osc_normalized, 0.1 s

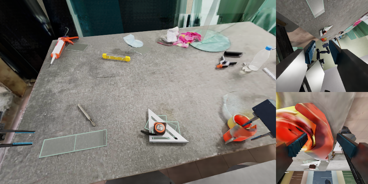R 288 -600 56, 2 34 -94, -100 4 0, 65. L 374 304 252, 1 -88 -47, 87 -23 43, 30. Base. Head -11 52. Camera 152 -17 681, 61 -12 -78, -20 -98 0

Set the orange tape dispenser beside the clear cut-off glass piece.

[0.000, 0.000, 0.000, 0.000, 0.000, 0.000, 0.51, 0.000, 0.000, 0.000, 0.000, 0.000, 0.000, 0.34, 0.000, 0.000, 0.000, 0.000, 0.000]
